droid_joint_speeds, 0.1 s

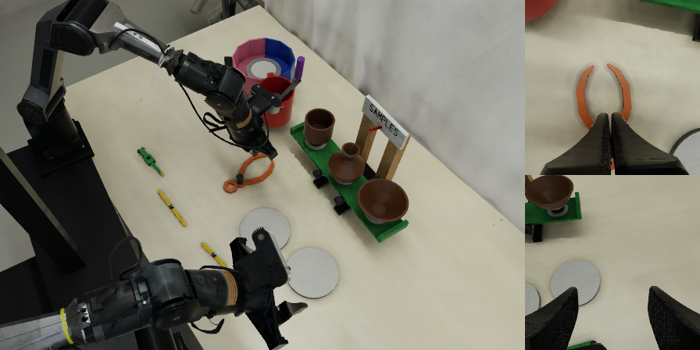R joints -5 37 -22 -4 32 7, 212 -335 216, 73 -13 -67, -18 -98 0, 56. L joints -44 121 -88 13 52 -63, 355 10 90, 25 2 -97, 21 -98 4, 2. Camera 48 -518 870, 30 48 -82, 85 -52 1

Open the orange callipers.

[0.00, 0.00, 0.00, 0.00, 0.00, 0.00, 0.43, 0.03, 0.11, -0.05, -0.01, -0.04, -0.04, 0.98]
